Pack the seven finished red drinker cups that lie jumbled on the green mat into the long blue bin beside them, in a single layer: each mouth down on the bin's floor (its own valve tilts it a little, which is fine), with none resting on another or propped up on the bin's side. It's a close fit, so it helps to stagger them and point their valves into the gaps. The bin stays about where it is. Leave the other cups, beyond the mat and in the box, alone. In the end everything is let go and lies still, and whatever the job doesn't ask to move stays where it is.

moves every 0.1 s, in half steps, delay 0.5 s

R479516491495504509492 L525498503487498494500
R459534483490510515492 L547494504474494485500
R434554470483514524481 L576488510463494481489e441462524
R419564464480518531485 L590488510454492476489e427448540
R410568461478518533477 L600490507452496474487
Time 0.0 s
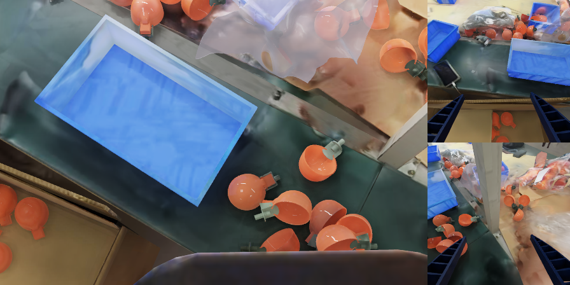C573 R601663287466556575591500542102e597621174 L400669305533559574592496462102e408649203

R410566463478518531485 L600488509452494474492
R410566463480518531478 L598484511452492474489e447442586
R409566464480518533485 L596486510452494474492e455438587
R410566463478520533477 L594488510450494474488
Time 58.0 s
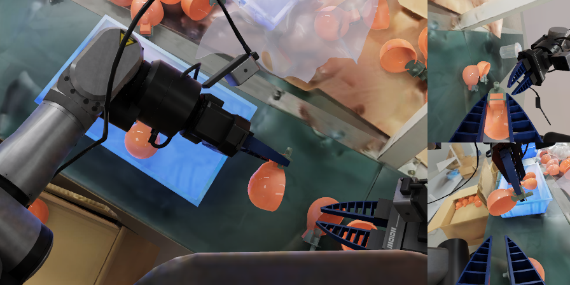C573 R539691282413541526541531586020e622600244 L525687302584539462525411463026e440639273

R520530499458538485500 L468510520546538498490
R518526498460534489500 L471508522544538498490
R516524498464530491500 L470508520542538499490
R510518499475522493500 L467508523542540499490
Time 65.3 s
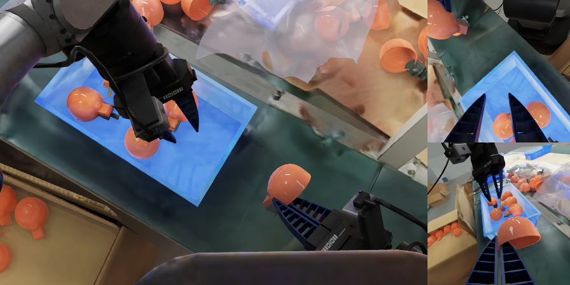C573 R521686288425527560565524572003e615626208 L490692314545579459414527458035e435617285

R476488505525492503498e489518542 L512478466461458483500
R488496502512496502498e501504540 L510482468464462485505
R496502499 L508484471466466486505
R500506498 L507488479474474489500
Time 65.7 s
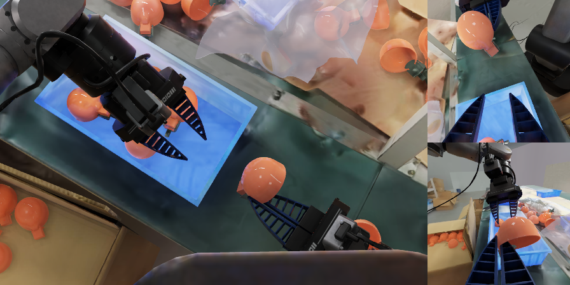C573 R512679288417502556556499583003e610634213 L494687307567559455435518427037e427621281

L504490483483480492500
L501492494491488495500
Re504496512
Re504496512 L499498504e501492506
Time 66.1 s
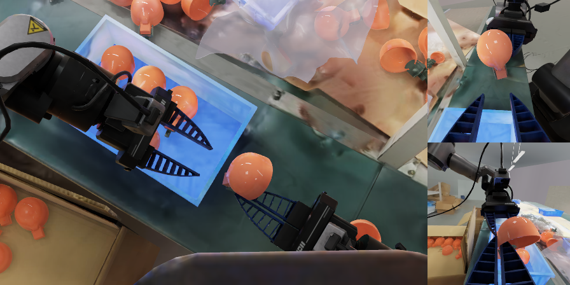C573 R508676289415492552553488584003e608637218 L497683301584539463460501408040e415627273

L499498504e501492506
L496502503
L496502503
L496500503
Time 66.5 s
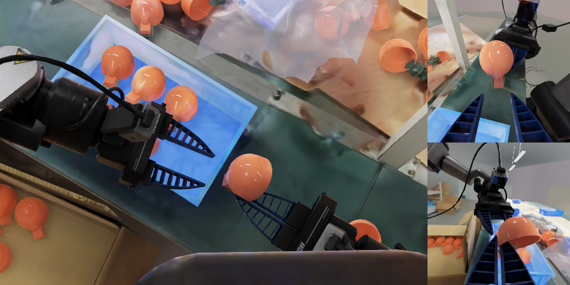C573 R508677289415492552553488584003e608637219 L498682298590531469470492405041e409629267

L496500503
hold
hold
hold
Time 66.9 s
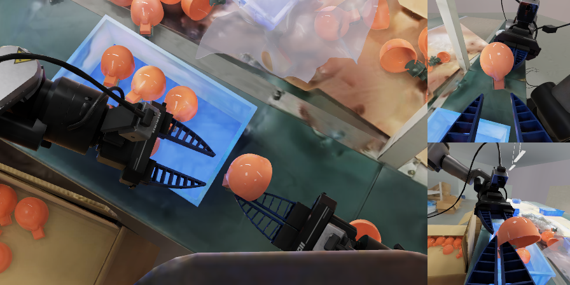C573 R508677289415492552552488584003e609637220 L498681298590531470471492405041e409629267

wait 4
L517508492499494494500
L532514486496488488500
L541518476494490489500
L542514480497492492500
L535508487
L527504490
L519502493
L515502492
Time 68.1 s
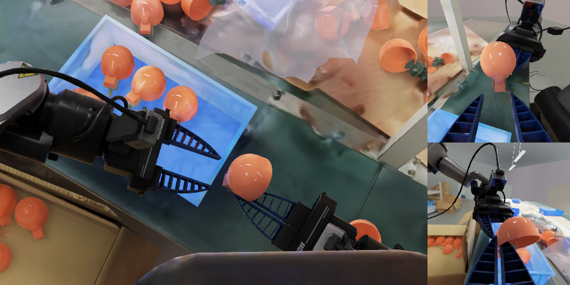C573 R508677289415492552552488584003e609637220 L503684296593526475477492403041e409632265

L509502495500502500460
L505502495500502500460
L504500499500500500473
L502500500500500500475
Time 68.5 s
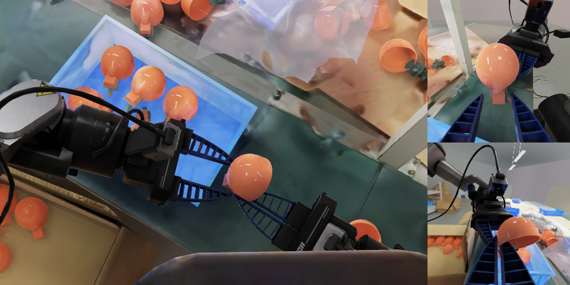C573 R508677289415492552552488584003e609637220 L508685295594525477478493403041e410635263

L502500500500500500475
L502500500500500498475
hold
hold
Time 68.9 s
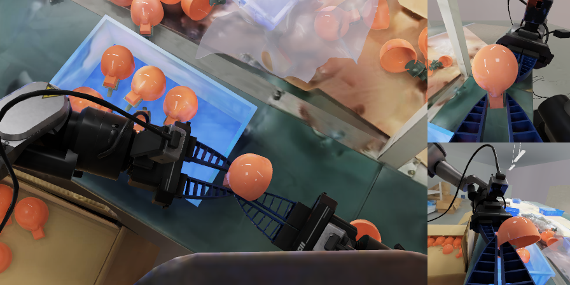C573 R508677289415492552552488584003e609637220 L509686294594525477478492403025e411635264

hold
hold
R498498500500500500518
R498498500500500500518
R500500500500500500513
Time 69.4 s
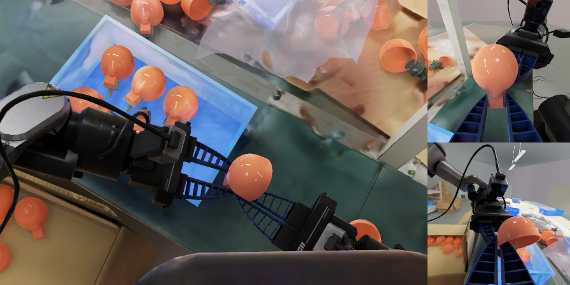C573 R508677289415493552552488584003e609637220 L509686294594524477478493403025e411635264

hold
hold
hold
hold
R515502492
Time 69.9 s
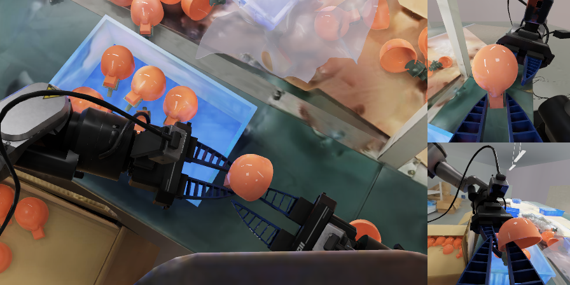C573 R508677288415492552552488584019e609637220 L509686294594524477478493403025e411636264

R532504482
R565526473492510487500 L489508509508506513490
R591544470486520474500 L478514519515514524490
R607554468481526462500 L466518533525522535490
R611560471478530458500e526426424 L459526538530526543490
R611560469476532459500 L453526542532528546490
R611562467476532457500 L453524540533530548490
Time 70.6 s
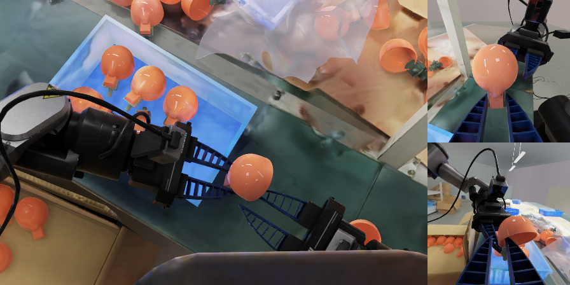C573 R514679286416496554554487583020e611632216 L508687294593527476477493403025e411633266

R613560469478532456500 L453524542533530548490
R613556471478534458500 L455524540532530546490e533454534
R604552474479532462500 L457526538532528544490e534462528
R596544479483530466500 L459524538532528544490
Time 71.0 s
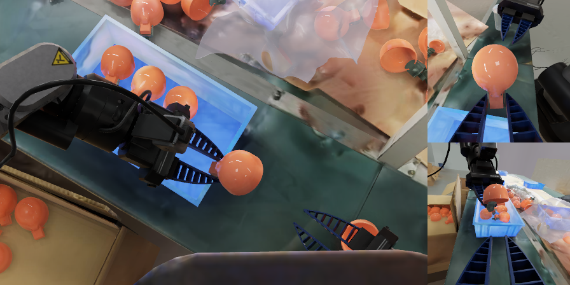C573 R534690281429523567564481574020e615622203 L502691300579553470463502407025e413625273

R575532486488522473500 L460520535530528543490
R557524489491518481500 L466518533525526539490
R528510496497510490500 L473516524520518530490
R508500501 L478512517515514520490
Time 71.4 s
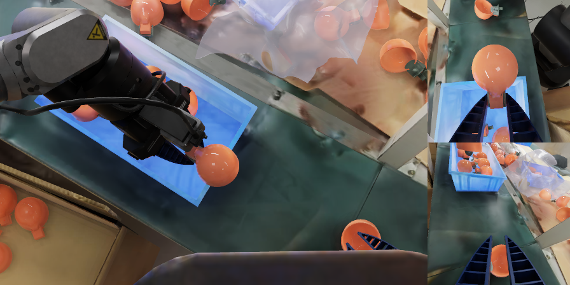C573 R559704274460556573572469562020e606616182 L491698310546585474441506419025e421613282

L487506508508508511490
L496500501
hold
hold
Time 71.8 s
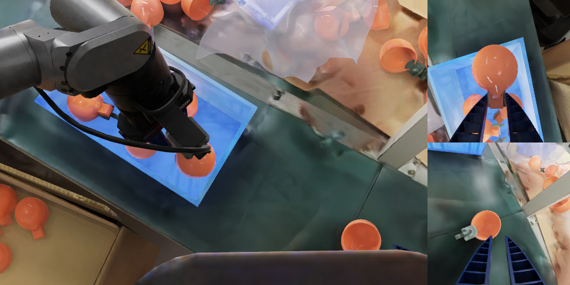C573 R570710272477565573574462556020e595618171 L484701316520597484429503430025e427607286

hold
hold
hold
hold
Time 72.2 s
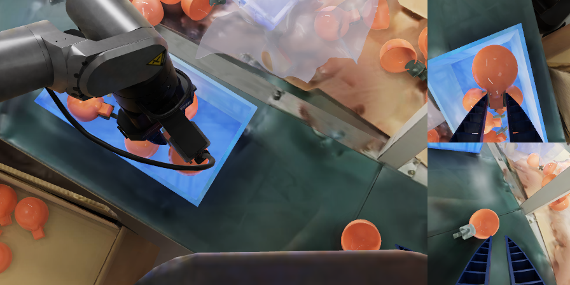C573 R570710272478565573574462555020e590620169 L483702318513598488425502434025e429606286

hold
R497512510496514499500 L496522503504502499490
R493524521492528497500 L494542503508502499490
R487528538494538499500 L495570495
R490530544496540499500 L501584494
R491526538498524502500 L499580494
R495520527501508504500 L499566496
R502516518 L502544498
R500514514 L502528498
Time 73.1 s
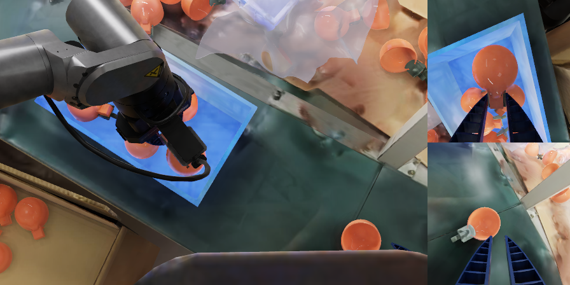C573 R570714274489569572579463548020e579627167 L482708319513599492425504434025e429608286

R499508506 L502516500e503520494
L502512498e501518494
R500502500500500500481 L506506497500500498514
R500502500500500500481 L504502499500500498509
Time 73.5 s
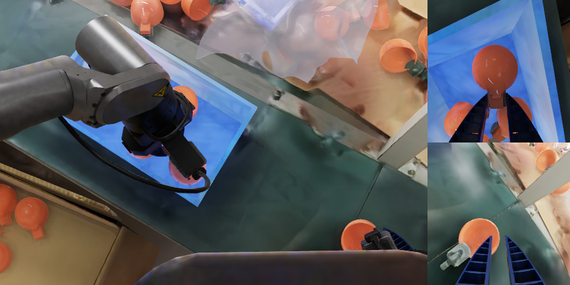C573 R568718280499570572585463537020e561637170 L481722318513599492425504435025e433617285

R500502500500500500492 L504502499500500498506
hold
hold
hold
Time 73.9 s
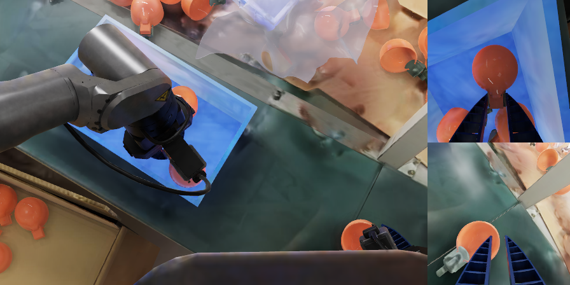C573 R568719281499570572585463537014e561638172 L481725318512599492425504434026e434620284

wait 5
R500490498 L500468500
R500478498 L500436500
R500450502497502508498 L499398506499500494500
R501428504494504517498 L501378504498498486500
R489414511490508532498 L506390503494492471500
R476414517486510544498e589496519 L515410494490488457500e421496468
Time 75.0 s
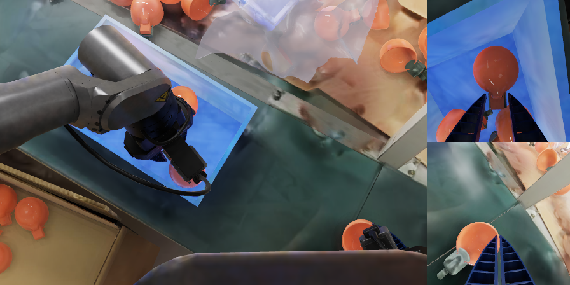C573 R568719282499569572585463537003e562638172 L482724317513599491425504434033e433619284

R460436531486510548498e590514541 L519432487487484447500e422524456
R448462535484506548498 L522442483484482442500
R436476539484508550498 L522448483482482442505
R439482542484510548498 L522448483483482444505
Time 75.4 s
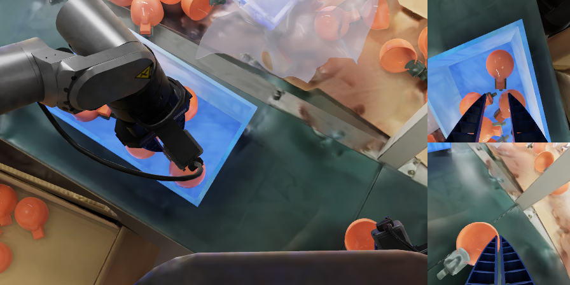C573 R567710281493573568590475536003e566637171 L483705317522597489426509433033e424611284

R432486539482512551498 L522448485485482444505
R435486541482512551498 L520448485484482442500
R432484539483512553498 L516452486483484448500
R432484539483512553498e505526552 L518458486484486454500
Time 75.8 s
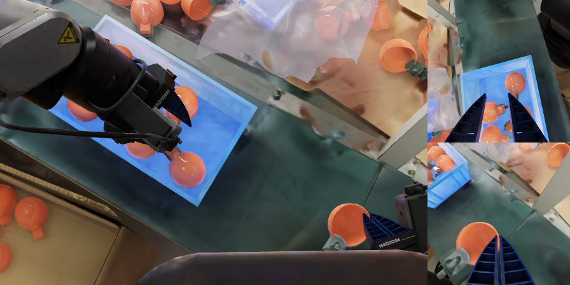C573 R557700285470575559595515529003e579640178 L488690314558580484440529425034e410614276

R432486537483512553498e502522548 L517468490489490463500e505552463
R432488535482510551498 L511478491492492473500e508544469
R432488537481512553498 L505486495496496486500
R428486538481512553498 L500496498
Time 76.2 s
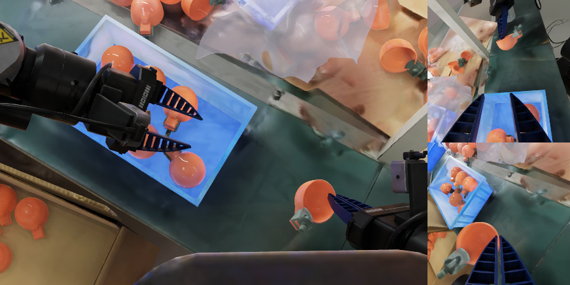C573 R543698292448567553584552516003e581647190 L494678311587547486464540416039e404624266

R428486536481512553498e481518541
R428484536481512555498e485514538
R437492528482510547498
R443492528485508542498
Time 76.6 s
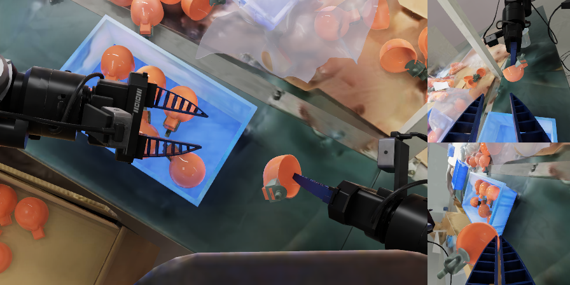C573 R528695300428548550554584498003e579653200 L497672309597524489480540411039e404632260

R455490524488506534498
R466492519491506525498e503504522
R481492511496504515498e515498510
R492504497
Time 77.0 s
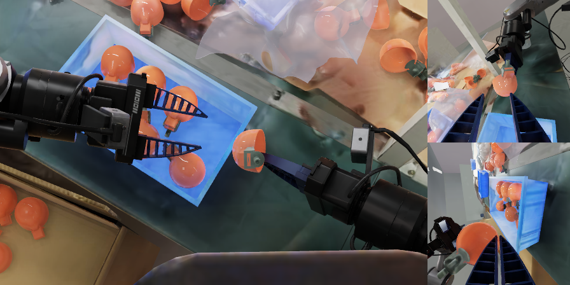C573 R514692307418526552519596482003e574656208 L496672309597524489480540411039e405633260

hold
hold
R500496502
R500496502
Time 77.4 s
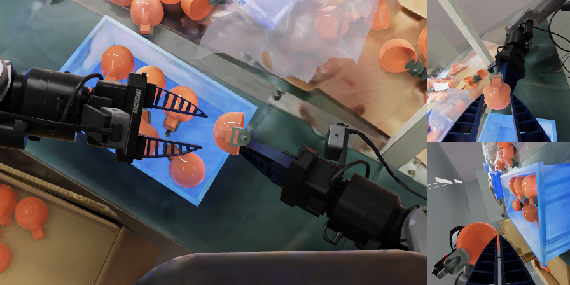C573 R507691311417514554500597476003e571658212 L496672309597524489480540411039e405633260

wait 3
L520504497500496498500
L538510495500492498500
L545514490498494498500
L543514488498496498500
L535510491
L525508493
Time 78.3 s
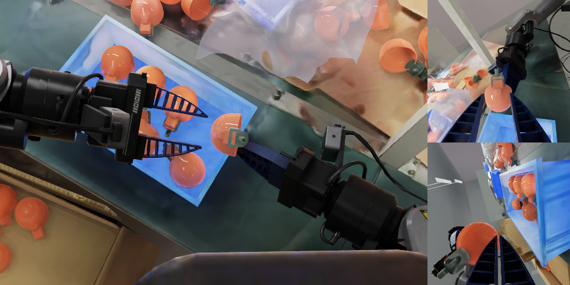C573 R507691310417514554500597475003e572658212 L498672310597523491482541410039e405634260

L518506496
L514506496
L508504497500500502461
L502504498500500502461
